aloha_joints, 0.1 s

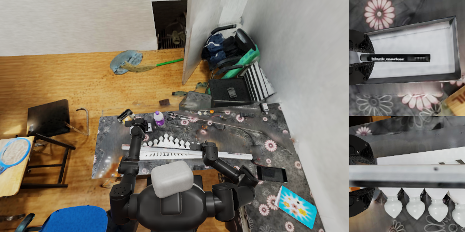R joints -14 -47 48 -117 43 59 80, 319 -254 34, 0 1 -100, 99 -12 0, 45. L joints -36 8 -10 -55 106 -2 75, 565 222 22, 17 -8 -98, 98 -3 17, 15. Camera 78 -25 1401, 39 0 -92, -3 -100 -1
[-0.624, 0.134, -0.171, -0.960, 1.854, -0.043, 1.300, 0.16, -0.248, -0.820, 0.844, -2.041, 0.752, 1.025, 1.393, 0.49]

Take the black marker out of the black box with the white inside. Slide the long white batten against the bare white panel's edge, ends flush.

[-0.601, 0.141, -0.167, -1.044, 1.854, -0.056, 1.358, 0.00, -0.249, -0.823, 0.843, -2.047, 0.754, 1.028, 1.399, 0.00]
